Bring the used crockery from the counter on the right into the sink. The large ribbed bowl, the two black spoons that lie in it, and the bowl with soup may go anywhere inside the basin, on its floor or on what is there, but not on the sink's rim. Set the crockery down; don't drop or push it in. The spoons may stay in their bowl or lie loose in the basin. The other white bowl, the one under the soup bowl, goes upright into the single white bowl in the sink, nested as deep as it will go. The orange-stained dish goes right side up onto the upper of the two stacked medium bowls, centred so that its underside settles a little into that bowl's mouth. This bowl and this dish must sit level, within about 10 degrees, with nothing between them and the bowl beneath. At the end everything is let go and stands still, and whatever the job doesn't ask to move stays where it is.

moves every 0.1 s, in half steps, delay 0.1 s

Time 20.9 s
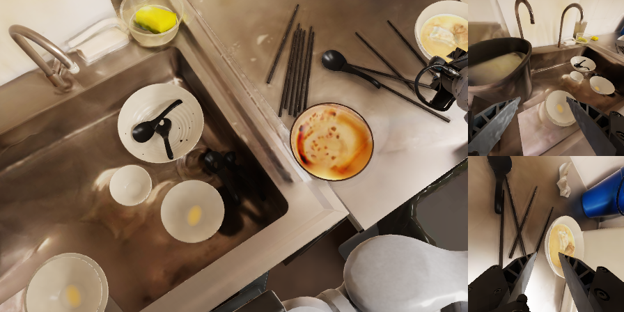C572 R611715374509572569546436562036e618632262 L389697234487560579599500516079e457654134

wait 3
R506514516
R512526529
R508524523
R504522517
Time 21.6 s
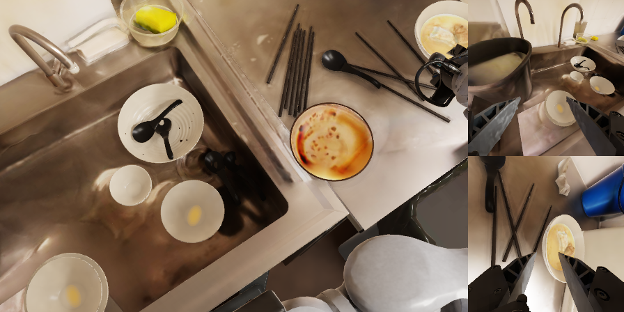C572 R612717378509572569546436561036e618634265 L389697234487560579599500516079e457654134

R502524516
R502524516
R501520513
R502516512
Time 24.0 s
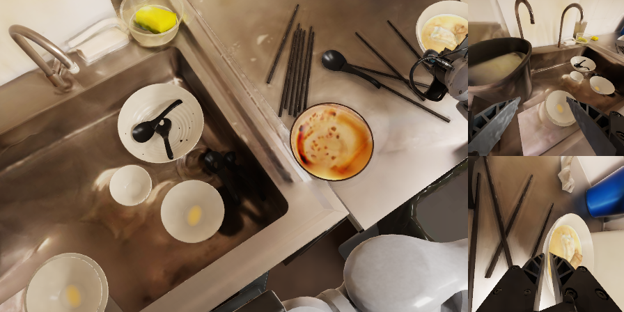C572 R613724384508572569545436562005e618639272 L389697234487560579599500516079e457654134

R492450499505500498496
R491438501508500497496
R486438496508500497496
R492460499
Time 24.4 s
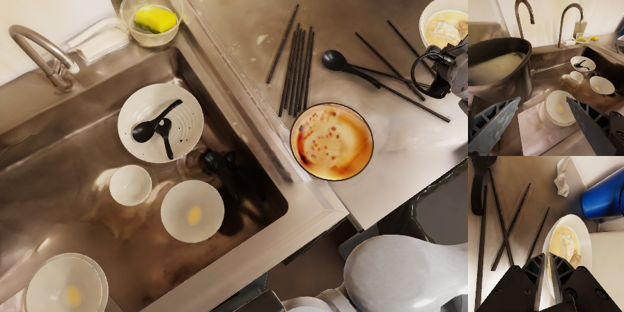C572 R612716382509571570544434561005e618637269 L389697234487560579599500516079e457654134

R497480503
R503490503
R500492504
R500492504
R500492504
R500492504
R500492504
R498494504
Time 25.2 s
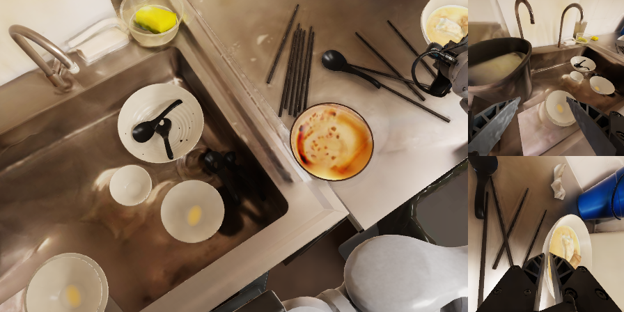C572 R611713382510570571544433560005e618636267 L389697234487560579599500516079e457654134

R498494504
hold
hold
hold
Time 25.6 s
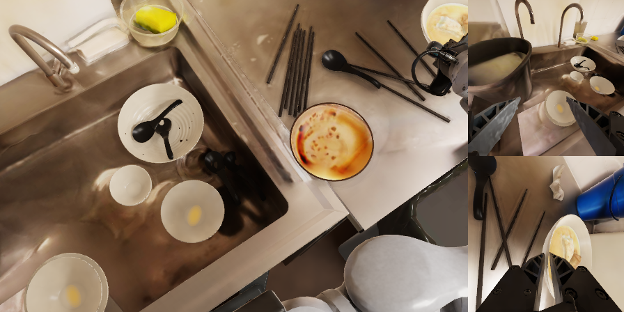C572 R611713382510570571544433560005e618635266 L389697234487560579599500516079e457654134

hold
R475494483500488500496
R450490468498474499496
R457492469498478499496
R461492469500478500496
R448492463500472500496
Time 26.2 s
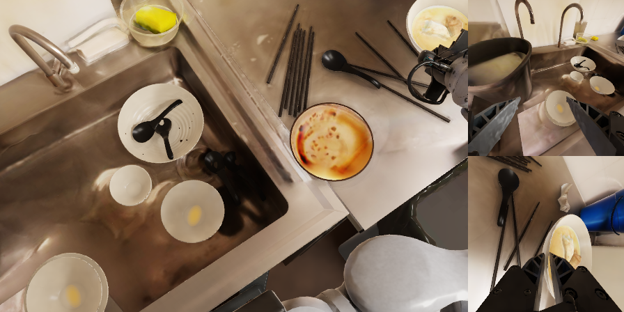C572 R602711378499570572534433566005e618633262 L389697234487560579599500516079e457654134

R457496467498478499496
R457496467498478499496
R447492461500472500496
R454494465500478500496
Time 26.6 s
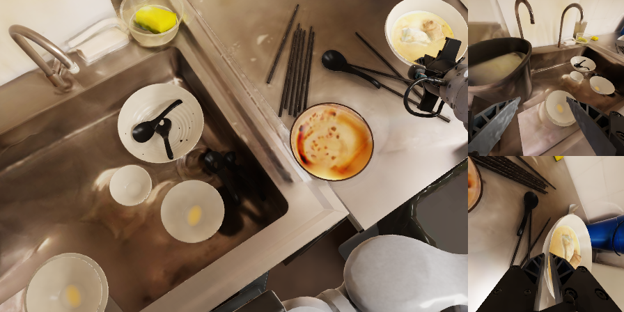C572 R592709371486570570521433571005e618630258 L389697234487560579599500516079e457654134

R457496467498480499496
R445496462498472499496
R451496467500476500496
R454496465500478500496
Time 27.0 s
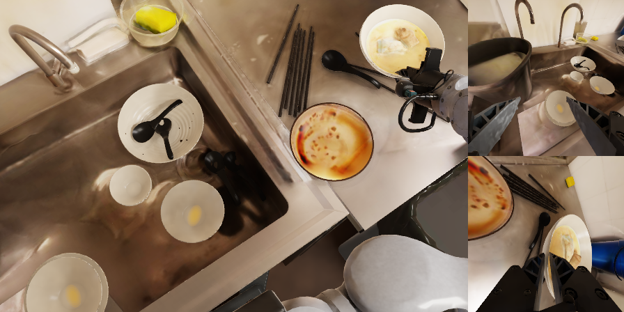C572 R582708364474570566507433574005e617628254 L389697234487560579599500516079e457654134

R445498462498474499496
R449498466498476499496
R451498467500476500496
R445500462500474500496
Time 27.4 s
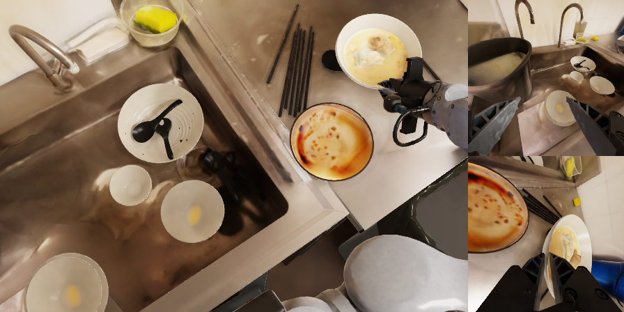C572 R572707357463570561494433574005e617627252 L389697234487560579599500516079e457654134

R446500462497478501496
R446500464499478502496
R442500463500474500496
R444502463500476500496
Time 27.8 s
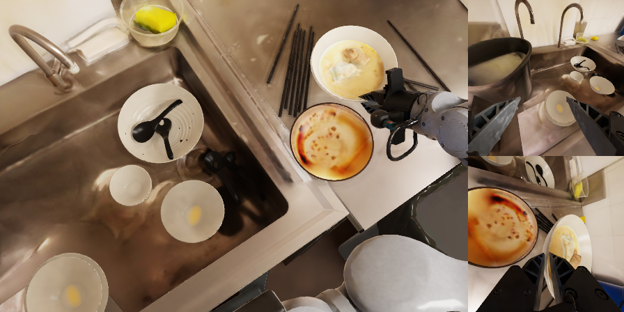C572 R561707350453571553481433572005e617627251 L389697234487560579599500516079e457654134

R444504463500476500496
R437506459499472502496
R440506462497474501496
R442508463497476501496
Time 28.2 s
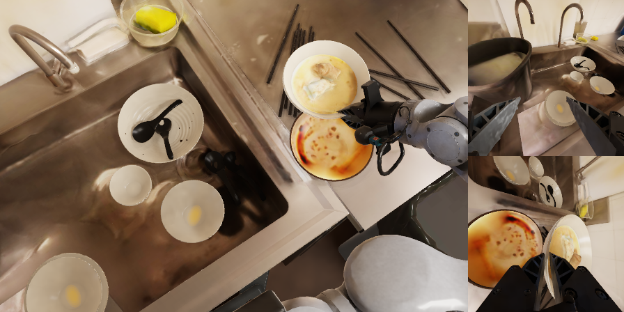C572 R550708342445571544468433567005e617627252 L389697234487560579599500516079e457654134

R437510459499474502496
R438512457497474501496
R439514459497474501496
R437516459500472500496
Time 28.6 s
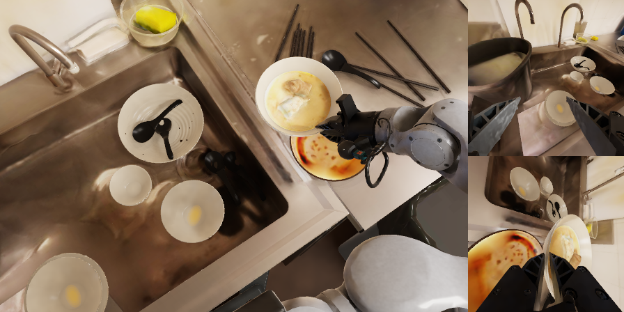C572 R539710335438571533456434560005e617629256 L389697234487560579599500516079e457654134

R436518456497474501496
R436520456497474501496
R436522456497474501496
R437522454497474501496
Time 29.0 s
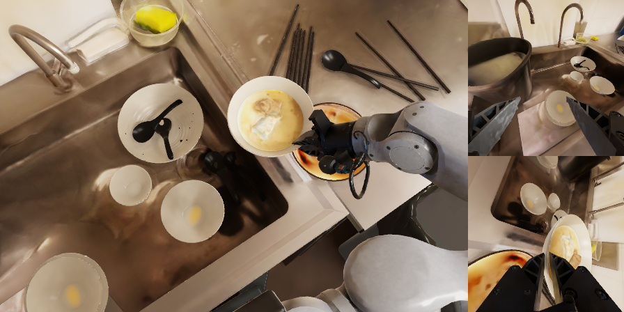C572 R527713327434572522445434551005e618632264 L389697234487560579599500516079e457654134

R439526455497474501496
R439530455497474501496
R437532454497474501496
R459520468497484503496
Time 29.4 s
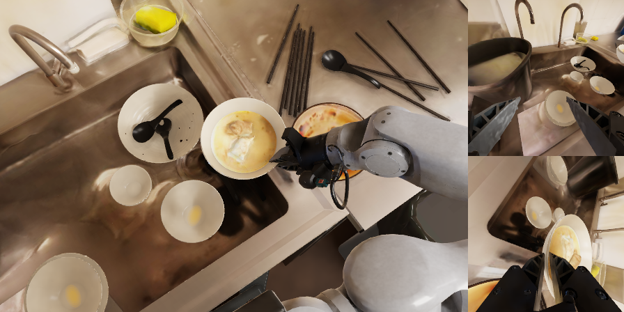C572 R516719320432572510436434540005e617638273 L389697234487560579599500516079e457654134

R461524469495484502496
R454534465498478499496
R442540456496474500496
R459526468496484500496
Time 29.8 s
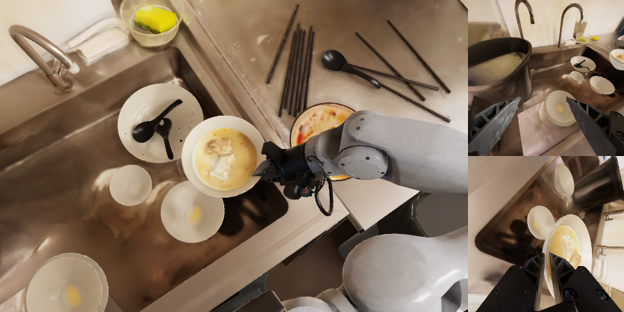C572 R508724314431572500431434531005e615644283 L389697234487560579599500516079e457654134

R463530469497484501496
R457542467497480501496
R452546460496478500496
R466532468496482500496
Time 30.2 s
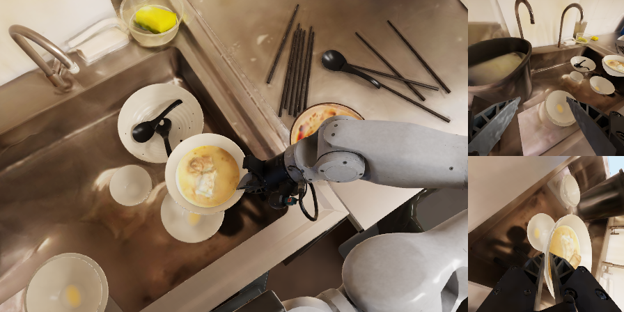C572 R500731309432573492428435522005e611652292 L389697234487560579599500516079e457654134

R472526473496486500496
R476530479497488501496
R477528477497488501496
R481522479497490501496
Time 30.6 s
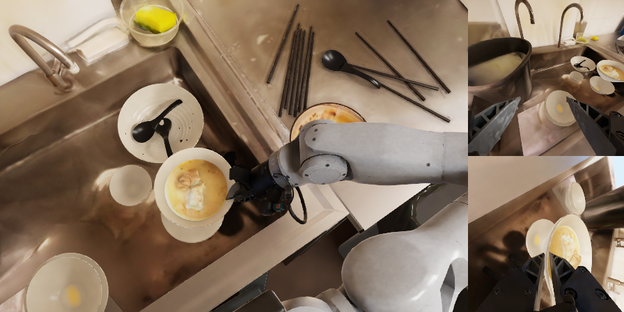C572 R495737306433573485426435516005e607659298 L389697234487560579599500516079e457654134

R484518482497492501496
R487516484497494501496
R489512485497494501496
R491510485496494500496
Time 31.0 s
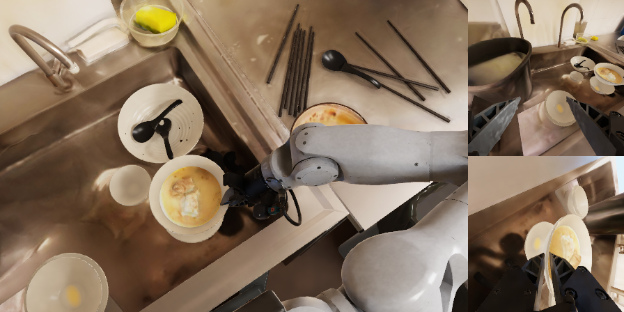C572 R492741304434573481425435512005e604662300 L389697234487560579599500516079e457654134

R492510488
R492510488498496499496
R492508488
R493506491
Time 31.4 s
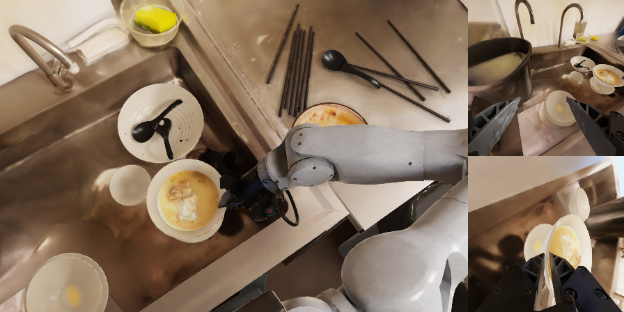C572 R491742303434573479425435510005e603664302 L389697234487560579599500516079e457654134

R497506492
R499504493
R499502493
R499500493
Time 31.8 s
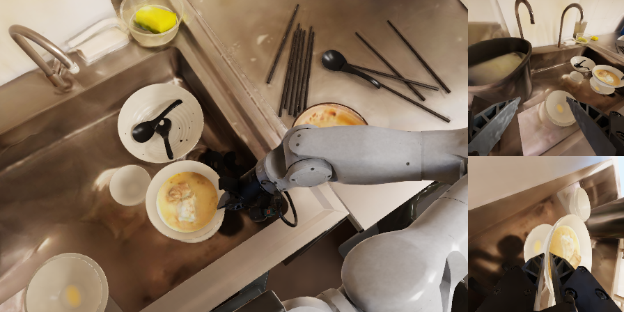C572 R490743302435573479425435510005e602665302 L389697234487560579599500516079e457654134

R499500493
R498500495
R498500495
R498500495
R498500495
R498500495
R500500496
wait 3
R506520496499494502496
R510542496498492504496
R510536498
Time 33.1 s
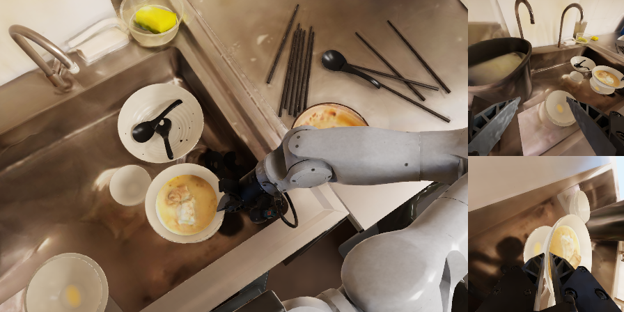C572 R491745301434571477425434508005e602665302 L389697234487560579599500516079e457654134

R505530498
R500530500
R503534499
R499528497
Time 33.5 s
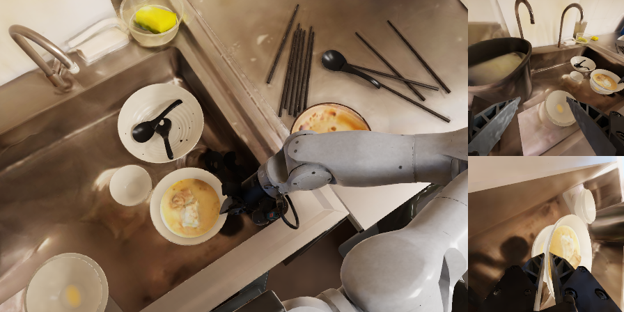C572 R492752301434571476425434508005e600668303 L389697234487560579599500516079e457654134

R500524500
R500518500
R500514500
R500512500
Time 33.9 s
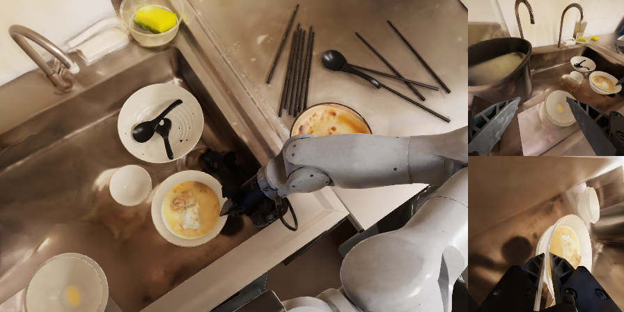C572 R492756301434571476425434508005e599670304 L389697234487560579599500516079e457654134

R500508500
R500502500500500500514
R500500500500500500506
R502494501500500500514
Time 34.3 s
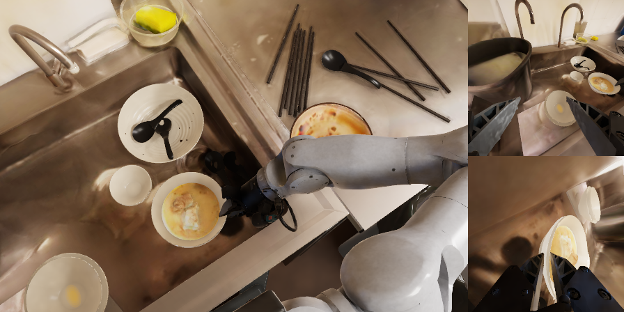C572 R491757301434571476426434508011e599670304 L389697234487560579599500516079e457654134

R502488501501500498509
R504492502501500498506
R501498503
R503502503
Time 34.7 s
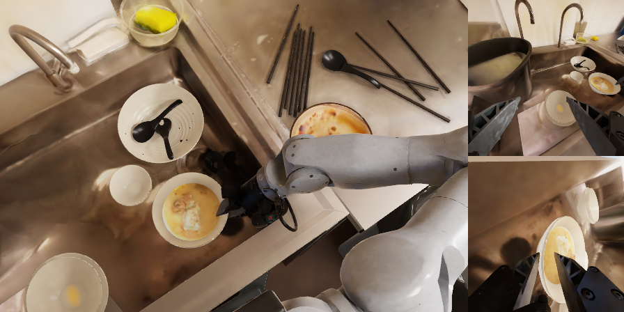C572 R491755301434571475425434508022e599670304 L389697234487560579599500516079e457654134

R503502503
hold
R503502503
R503502503
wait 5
R500490500500500500514
R501482498500500500514
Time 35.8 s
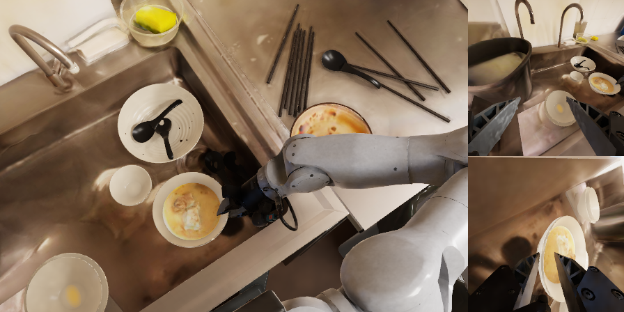C572 R492755301434571476425434509025e599669303 L389697234487560579599500516079e457654134

R499474497500498500523
R501474498500498500516
R498470499502500501523
R501470498500500500516
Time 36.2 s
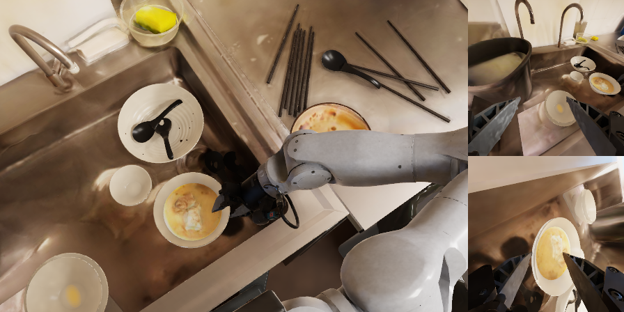C572 R492751301435572475425434508054e601667303 L389697234487560579599500516079e457654134

R498462499500500500518
R500456500500500500511
R498434499501500503506
R500416500
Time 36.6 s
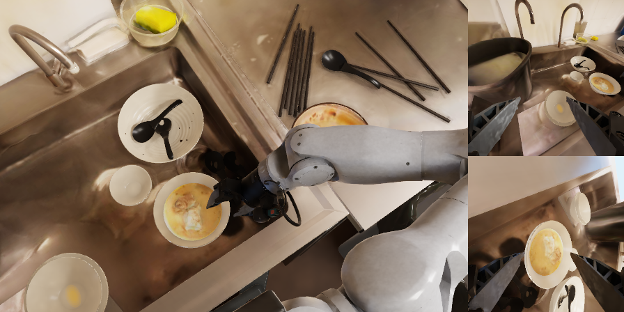C572 R492742301435571475425434509076e603663301 L389697234487560579599500516079e457654134

R535420515506510500491
R567432530509522499491
R581458534507528499485
R576474532507526499490
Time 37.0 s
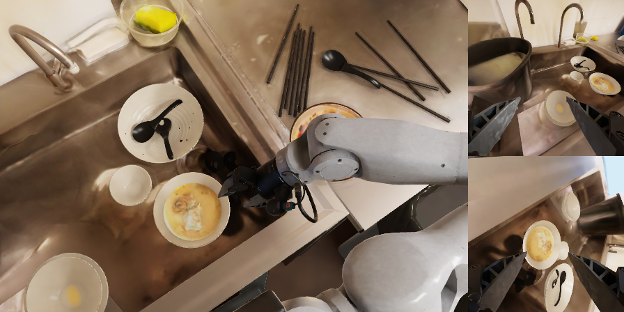C572 R499727304432571483427433514065e611652292 L389697234487560579599500516079e457654134

R572484524505522498495
R573486522505522498490
R575490523505524498490
R573492522505524498495
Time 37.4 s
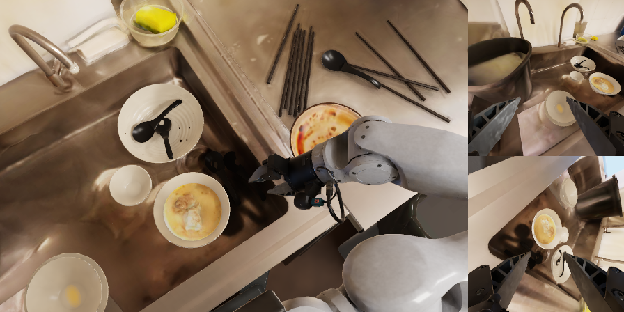C572 R513723310430571498430432523051e617640277 L389697234487560579599500516079e457654134

R573494522505524498490e508462423
R574494520505526498490e504468424
R565492521507524499495
R566494519507524499490
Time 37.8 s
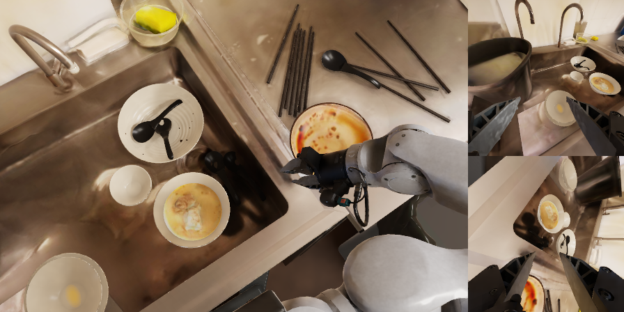C572 R527721315431571513435431531040e618631262 L389697234487560579599500516079e457654134

R570494519506526500490
R563496515504524500495
R564498518505524498500
R571496523507528499500
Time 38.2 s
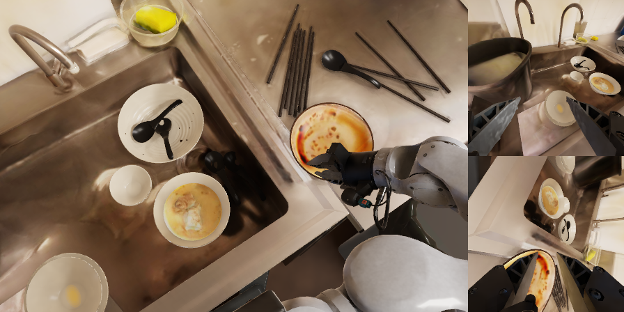C572 R540720319434570527441429539030e616626251 L389697234487560579599500516079e457654134

R560498518505524498500
R560500518505524498500
R567502521506528500500
R556504517504522500500
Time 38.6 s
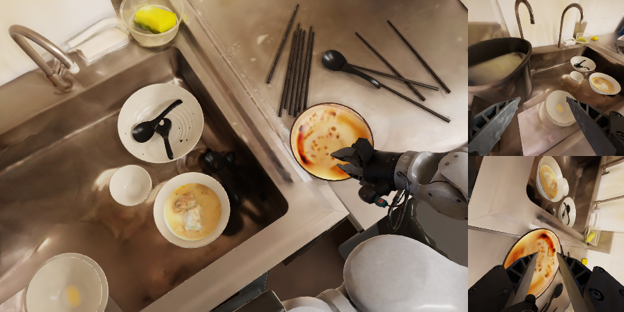C572 R552719323440569542448427546030e614623243 L389697234487560579599500516079e457654134

R551508519504520500500
R549510523506522500500
R546510519505522498500
R527506509503512499500
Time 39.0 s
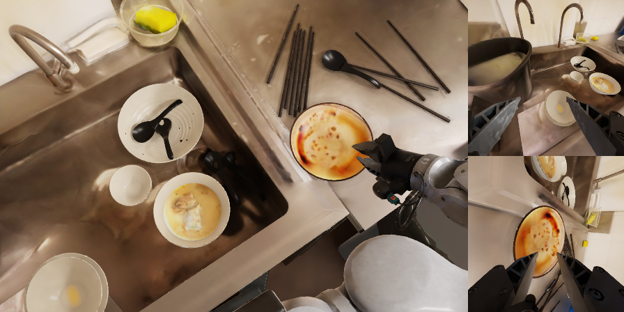C572 R562720327448567553456426550030e614624240 L389697234487560579599500516079e457654134

R520508510502510501500
R521512513502512501500
R517514511502510501500e506516496
R511512509502508501500e506516496
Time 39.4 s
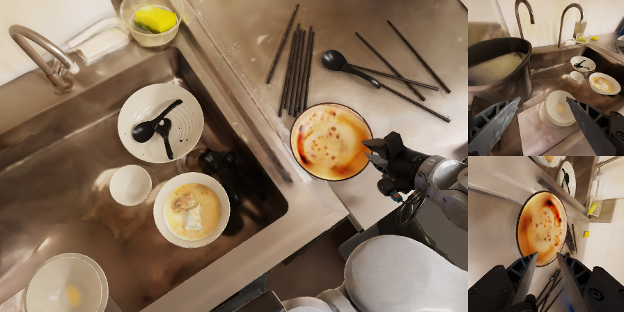C572 R567722330453566559460425552030e614625239 L389697234487560579599500516079e457654134

R510508508503508499500
R507506505
R503506503502504501500
R507508505
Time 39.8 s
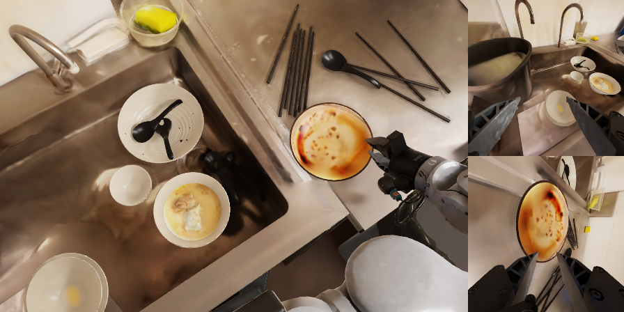C572 R569723331456565562463424553030e615627238 L389697234487560579599500516079e457654134

R507508505500504500500
R507506505500504500500
R502504501
hold
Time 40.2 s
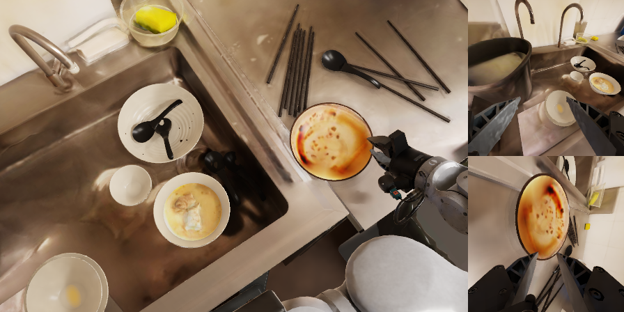C572 R570724332457564564464423553030e615628239 L389697234487560579599500516079e457654134

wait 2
R503498473500494500500
R505494452500486500500
R511494448498488499500
R511496470
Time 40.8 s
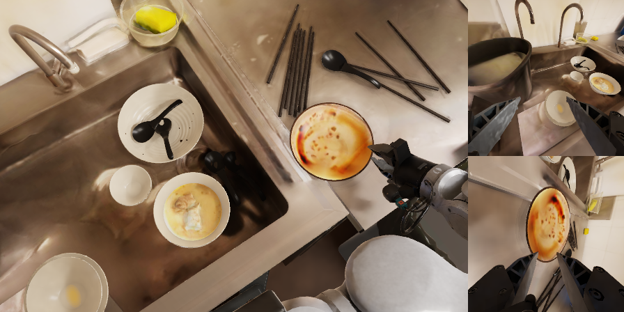C572 R571724327453564561461423551030e614626236 L389697234487560579599500516079e457654134

R508500475498494499500
R503502471500492500500
R509506473500494500500
R506504476
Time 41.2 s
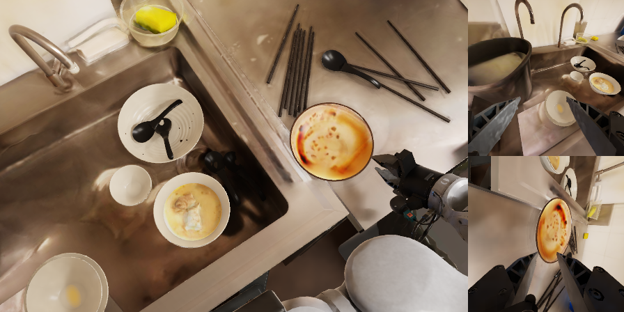C572 R571723321450564559459423548030e612623233 L389697234487560579599500516079e457654134

R505504483498496499500
R502502484
R505502487501496498500
R504502486
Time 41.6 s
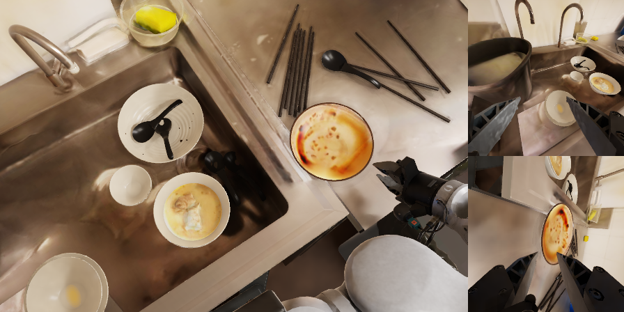C572 R572724318448564557457423547030e611623232 L389697234487560579599500516079e457654134

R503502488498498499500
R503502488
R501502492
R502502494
